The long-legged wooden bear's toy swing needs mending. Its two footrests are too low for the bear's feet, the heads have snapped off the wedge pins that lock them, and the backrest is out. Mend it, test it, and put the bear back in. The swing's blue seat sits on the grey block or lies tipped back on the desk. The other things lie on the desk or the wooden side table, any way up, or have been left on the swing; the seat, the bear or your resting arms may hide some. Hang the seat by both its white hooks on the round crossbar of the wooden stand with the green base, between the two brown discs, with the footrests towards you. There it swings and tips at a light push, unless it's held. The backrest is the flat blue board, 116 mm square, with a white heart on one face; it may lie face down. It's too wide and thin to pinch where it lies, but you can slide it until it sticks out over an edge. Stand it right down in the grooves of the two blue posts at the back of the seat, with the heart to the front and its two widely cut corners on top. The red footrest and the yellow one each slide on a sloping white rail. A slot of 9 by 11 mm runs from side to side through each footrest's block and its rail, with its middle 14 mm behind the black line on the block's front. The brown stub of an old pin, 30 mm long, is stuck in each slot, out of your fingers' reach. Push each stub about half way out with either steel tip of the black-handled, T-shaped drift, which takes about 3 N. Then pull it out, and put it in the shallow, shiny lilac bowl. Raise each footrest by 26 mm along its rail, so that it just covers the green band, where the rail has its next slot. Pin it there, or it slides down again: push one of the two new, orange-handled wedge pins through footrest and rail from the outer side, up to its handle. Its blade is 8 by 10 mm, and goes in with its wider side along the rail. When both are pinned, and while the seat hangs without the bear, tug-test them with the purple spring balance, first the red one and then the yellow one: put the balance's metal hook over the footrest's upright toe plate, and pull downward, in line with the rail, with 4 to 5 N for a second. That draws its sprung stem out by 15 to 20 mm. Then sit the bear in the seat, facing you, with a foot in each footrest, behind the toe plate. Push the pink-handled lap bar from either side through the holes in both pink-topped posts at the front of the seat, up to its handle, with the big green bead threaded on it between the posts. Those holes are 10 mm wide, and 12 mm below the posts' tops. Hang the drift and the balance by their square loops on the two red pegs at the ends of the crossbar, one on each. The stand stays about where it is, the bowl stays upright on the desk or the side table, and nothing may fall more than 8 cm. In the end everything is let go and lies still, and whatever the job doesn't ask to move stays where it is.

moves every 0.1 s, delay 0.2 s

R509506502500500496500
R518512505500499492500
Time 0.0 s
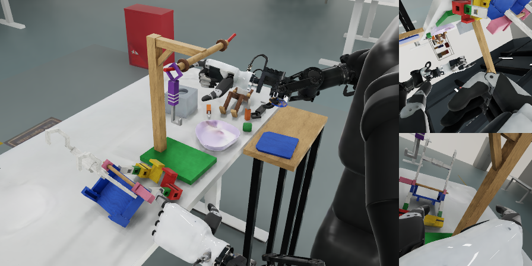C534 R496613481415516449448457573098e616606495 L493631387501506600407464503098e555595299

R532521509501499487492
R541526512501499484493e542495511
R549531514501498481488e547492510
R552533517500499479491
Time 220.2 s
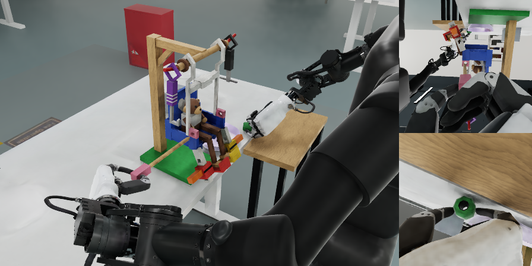C534 R541667514429554545471536411032e635592507 L468627401559517579420503560019e518589319

hold
R503493498 L503500505
R506486496 L507500510
R513480490501498500490 L507499510
R519477484502497500490 L505500507
R512473471506489502490 L503500505
R504470460509480504490 L503499505
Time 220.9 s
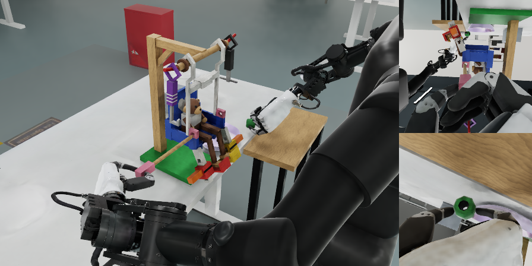C534 R545660509428553544473537411032e639588508 L470628404559517579420503559019e519590319

R492468453510476506490 L503499505
R485468452511474506490 L503499505
R479468451511474506490 L502499503
R476468451511475506490 L501499502
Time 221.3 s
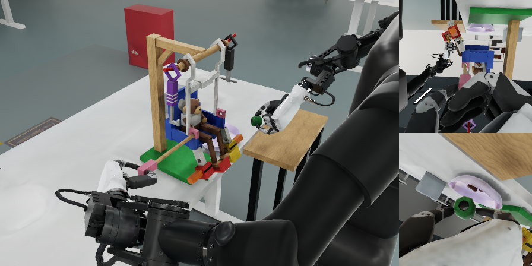C534 R543648491413543525499549413032e640582510 L471628406559517579420503560019e519590319

R474469450512475506490e464488507
R473469450513475507490e458484506
R471468452515476508490
R469468452516476509490
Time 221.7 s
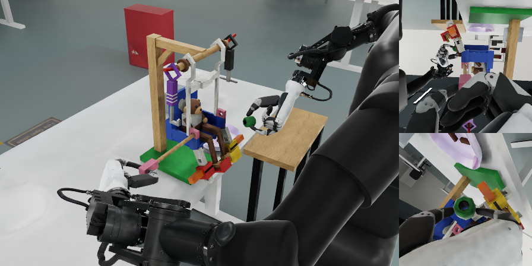C534 R533636471406534499524564427032e628579512 L471628406559517579420503560019e519590319

R467472459514478508490
R465476467513480508490
R470483480510486506490
R477489486506490504490
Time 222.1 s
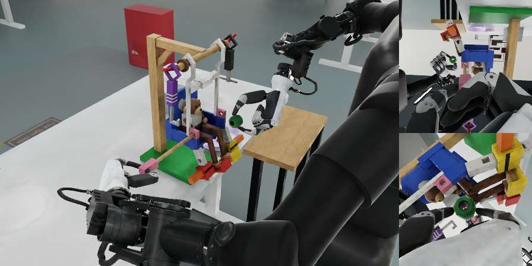C534 R520625455406526476535580451032e610572511 L471627407559517579420503560019e519590319

R488495494503495502490
R496498498
hold
Re498495500
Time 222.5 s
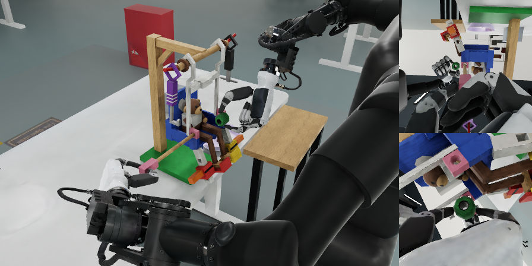C534 R515622452408524469536584459032e601565508 L471627407559517579420503560019e519590319

R495503501 L502500502500499500490
R489506503 L505500505
R487509503 L507500507
R489509502 L507500507
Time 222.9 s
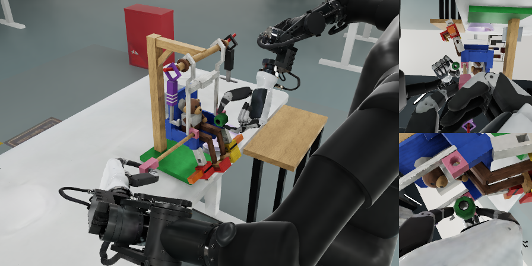C534 R512623452408523469535584459032e599565508 L472627408558517580419503559019e520590318

R494507501e488488494 L504500505
R495506501e488483494 L504500505
R493503503 L504500506
R493503502 L505500506
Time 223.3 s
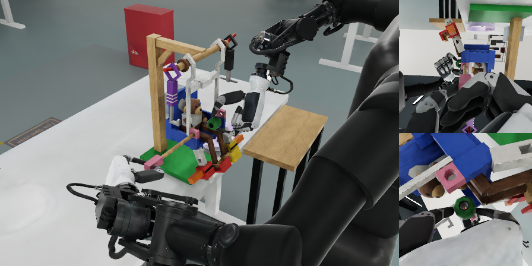C534 R509626453408524469536584458032e595564506 L474627410558517580419503559019e520591318

R496502501 L503500504
R498501501e492486494 L503500503
R498502501e490483493 L503500504
R496500503 L504500505
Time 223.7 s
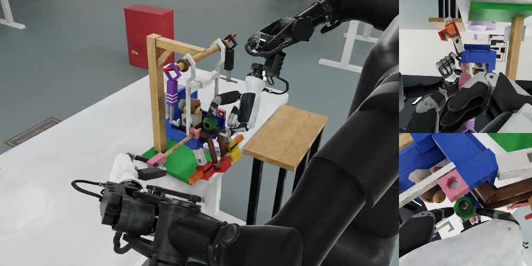C534 R507627454408524469536583458032e593561504 L475627412558517579419503559019e520591318

R496501502 L503500505
R497501501 L502501503
Re494491495
Re495491496
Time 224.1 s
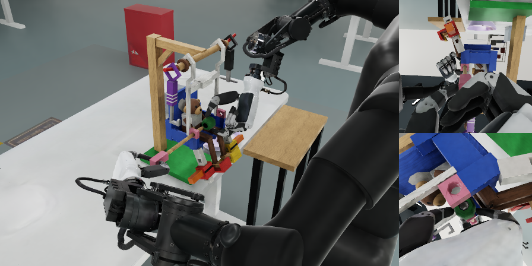C534 R506627454408524469535584459032e590558502 L477627414558517579419503559019e520592319

hold
hold
hold
R499499501 L502500502
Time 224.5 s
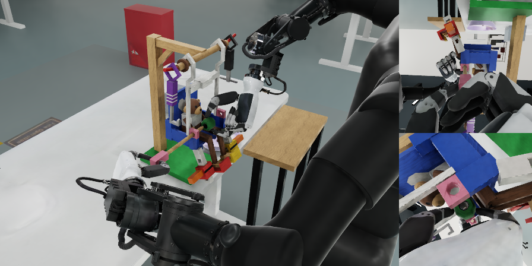C534 R506627454408524469536584459032e589556502 L477627414558517579419503559019e521592319

L503500504
L504500505
Re494489494 L504500505
Re493487493 L502500503
L502500503
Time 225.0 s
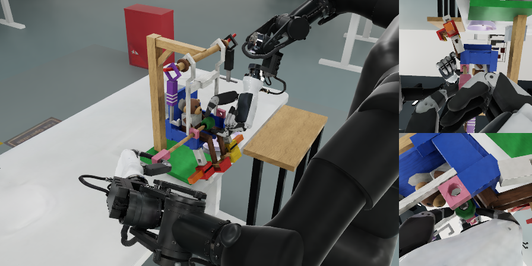C534 R506627454408524469536583458032e589555501 L478627416558517579419503559019e521592319

L503501504
L503500504
L503500503
Re495491494 L503500504
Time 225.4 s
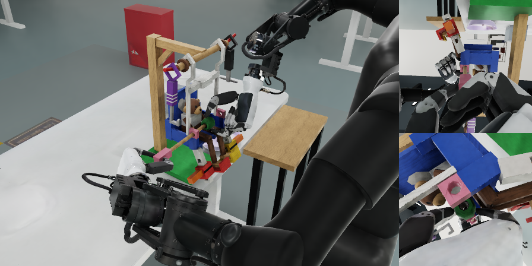C534 R506627454408524469536584459032e588553500 L479627417558517579419503559019e521593319

Re495490494 L504501504
L504501505
L504501505
L504500505
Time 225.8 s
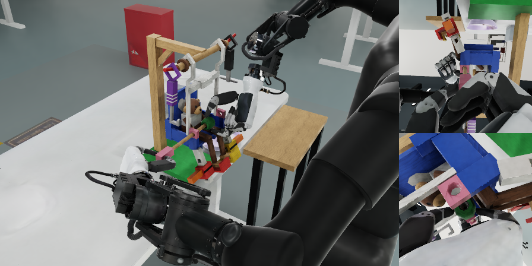C534 R506627455408524469536584459032e587551499 L480627418558517579419503559019e521593319

L502500503
L503500503
L503501504
Re497495496 L504501505
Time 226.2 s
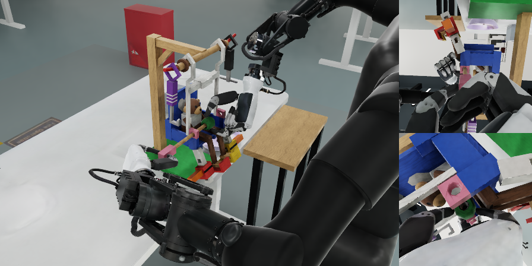C534 R506627455408524469536584459032e587551498 L481627420558517579419503559019e521594320

Re497494496 L503500503
L503500503
L503501504
L504501505
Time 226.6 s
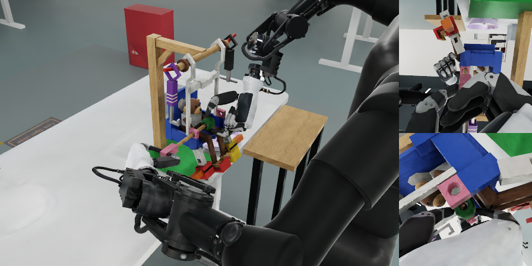C534 R506627455408524469536584459032e586550498 L482627421558517579419503559019e521594320

L503500503
L503500503
L503501504
L504501505
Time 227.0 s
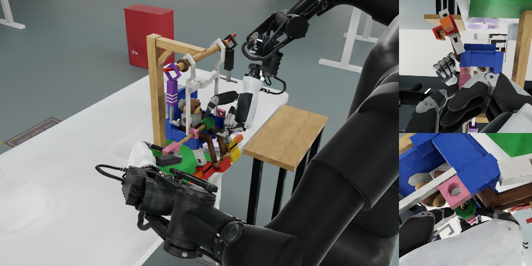C534 R506627455408524469536584459032e586550498 L483627423558517579419503559019e521595321

L503500504
L503500503
L503500504
L504500505
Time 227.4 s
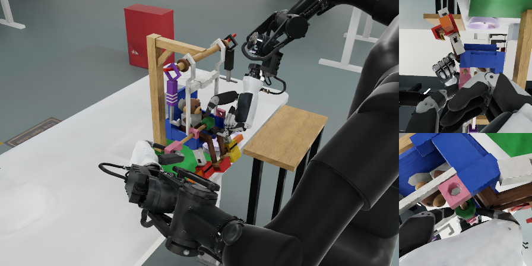C534 R506627455408524469536584459032e586550497 L484627424558517580419503559019e521595321

L503500504
L503500504
L503500504
L504500505
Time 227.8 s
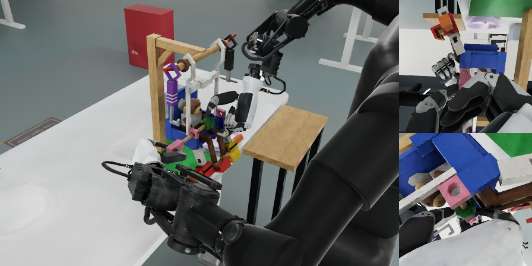C534 R506627455408524469536584459032e586550497 L485627426558517580419503559019e521596322

L503500504
L503500504
L503500504
Re498496497 L503500505
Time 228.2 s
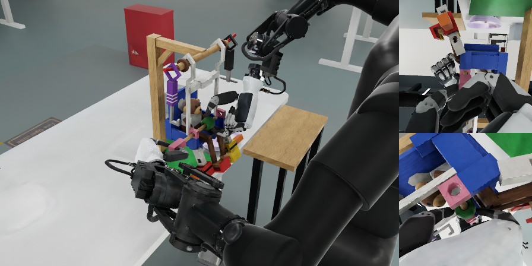C534 R506627455408524469536584459032e586549497 L486627427558516580419503559019e521596322

Re498496497 L502500504
L501500502
hold
hold
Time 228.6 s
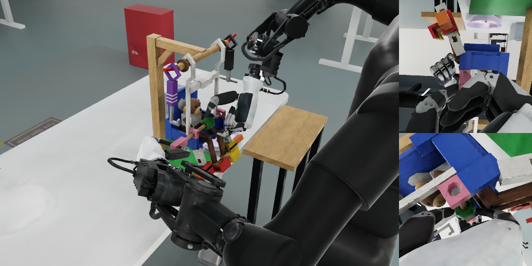C534 R506627455408524469536584459032e585549497 L487627429558516580419503559019e521597323

hold
L502500502
L503500504
L504500505
L503500505
L503500505
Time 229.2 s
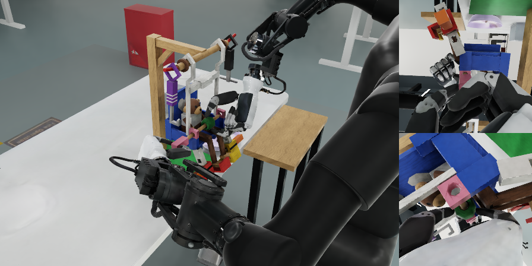C534 R506627455408524469536584459032e585549497 L488627430558517580419503559019e521597323

L503500505
L504500505
L504500505
L502500503
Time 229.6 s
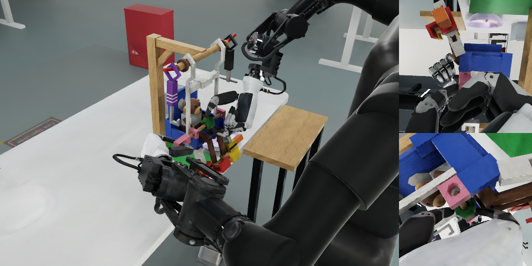C534 R506627455408524469536584459032e585549497 L489627432558517579419503559019e521598324

hold
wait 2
R500500500501500500517
R500500500501500500517
R500500500500500500514
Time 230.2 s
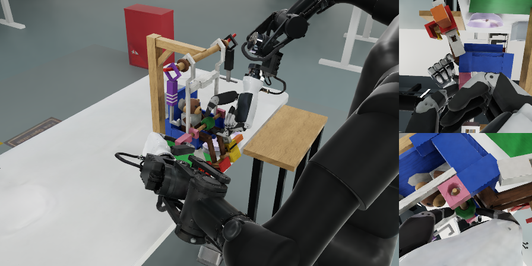C534 R506627455408524469536584459032e585549497 L489627432558517579419503559019e521598324

R500501500500500500505
hold
hold
R509497498
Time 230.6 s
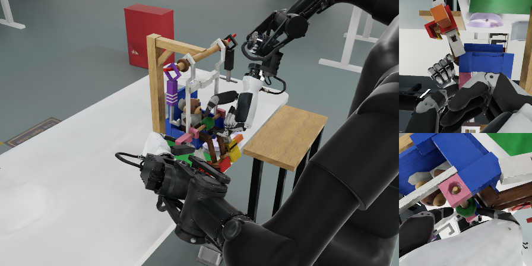C534 R506627454408524469536584459034e586548497 L490627432558517579419503559019e521598324

R517492495
R524487494 L501500502
R526485494 L502500503
R531493509500508501506 L503500504
R534500525499514502506 L504500505
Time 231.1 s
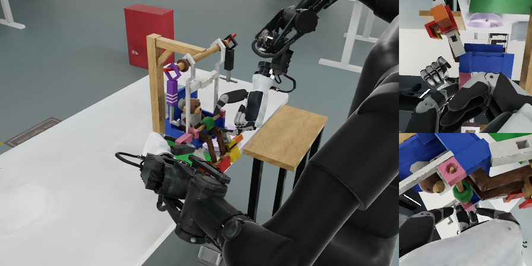C534 R515623451408524469536584459034e592544501 L490627433558517580419503559019e521598325

R536504540498518503511e548508529 L504500505
R534504547497520504510e553513528 L504500505
R529502553497520505513 L504500505
R525500556499519505510 L504500505
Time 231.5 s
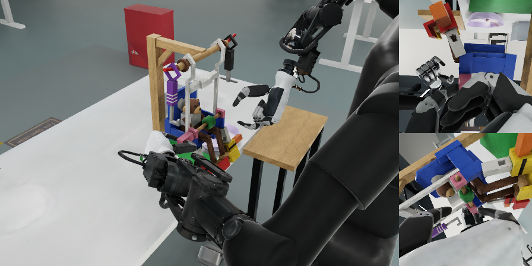C534 R528623465402518491520585451042e607543508 L491628435558517580419503559019e521599326

R520498558499520503512 L503500503
R518496557499520502509 L502500501
R514495552499518502507e536503503
R513496546498516501505e531505502
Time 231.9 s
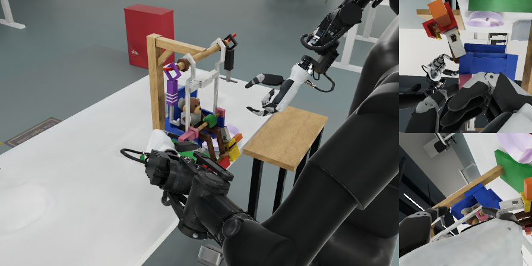C534 R536622488402512517502585447053e623545513 L491627436558517580419503559019e521599326

R509497535498512501500
R506498526498509501500
R503498512499505501500
R501499504
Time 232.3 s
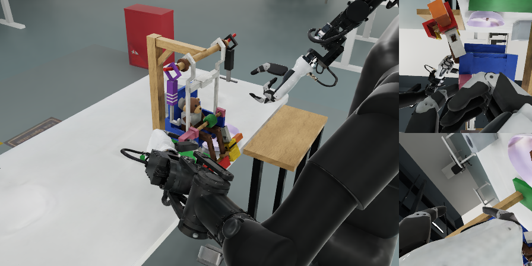C534 R540621502407512533491583445054e632546513 L491627436558517580419503559019e521599326

hold
hold
hold
L500500500500499500529
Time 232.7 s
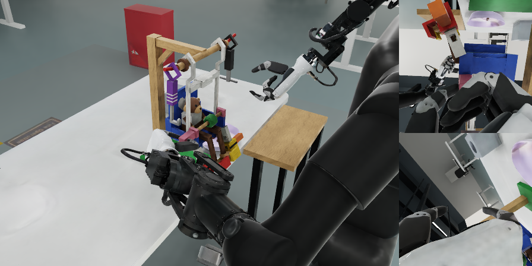C534 R540621504407511535490583445054e633546513 L492627436558517580419503559019e521599326

L500500500500499500529
L500500500500500500520
L498500499500500500506
hold
hold
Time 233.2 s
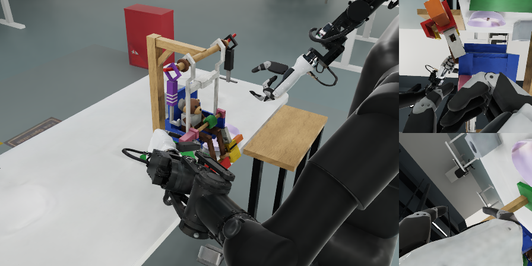C534 R540621503407511535490583445054e633546513 L492628436558517579419503559034e521599326

hold
L493498492
L488498484
L482498476
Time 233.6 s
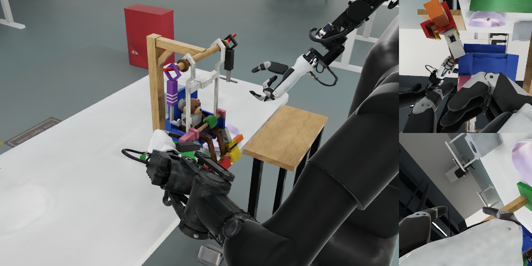C534 R540621503407511535490583445054e633546513 L492627435559516579419503559034e521599325

L481500473
L484504472498498500500
L489509471496497500500
L500522467493496499513
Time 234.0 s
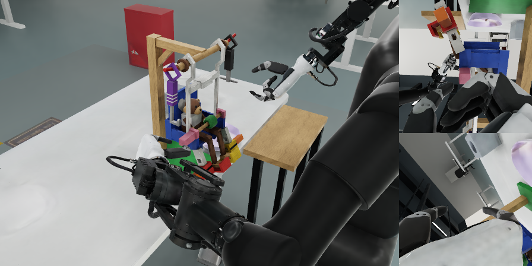C534 R540621503407511535490583445054e633546513 L485627426558517580419503558034e522596321

L508532463490494498513
L512540459488493497516
L513542457488493497512
L512538461489494498510
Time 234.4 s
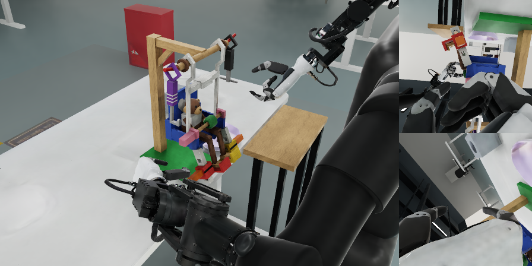C534 R540621503407511535490583445054e633546513 L486637413552525582415511551047e526593313

L511533466490494498507
L508524475493496498505
L507518482495498498500
L503509490497499499500
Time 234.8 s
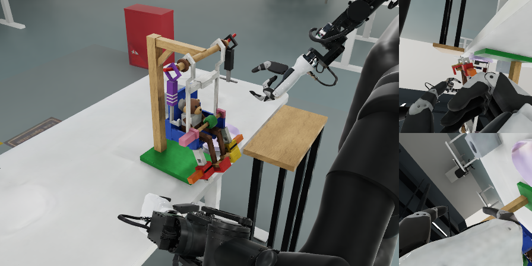C534 R540621503407511535490583445054e633546513 L490650400546534582411519542053e531590308

L501504495
L501501498
hold
hold
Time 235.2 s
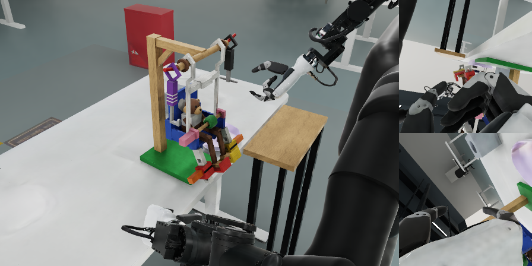C534 R540621503407511535490583445054e633546513 L491652398546536581411520541053e532590306

hold
hold
hold
hold
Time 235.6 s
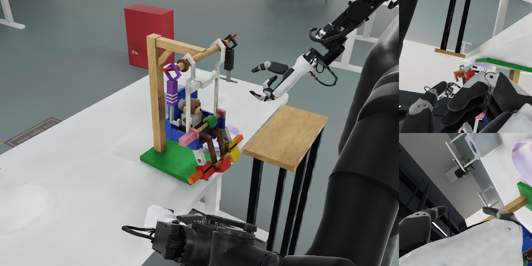C534 R540621503407511535490583445054e633546513 L491652398546536581411521541053e532590306

hold
hold
hold
hold
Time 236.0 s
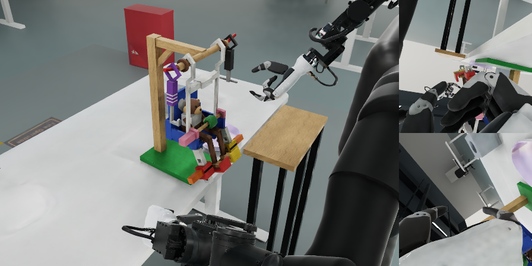C534 R540621503407511535490583445054e633546513 L491652398546536581411521541054e532590306

hold
hold
hold
hold
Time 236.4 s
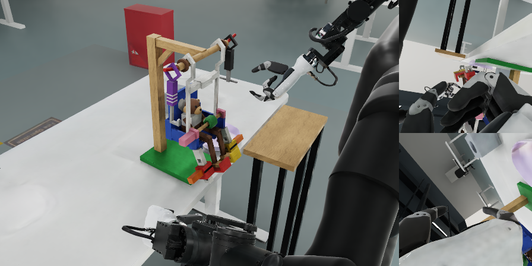C534 R540621503407511535490583445054e633546513 L491652398546536581411521541054e532590306

done
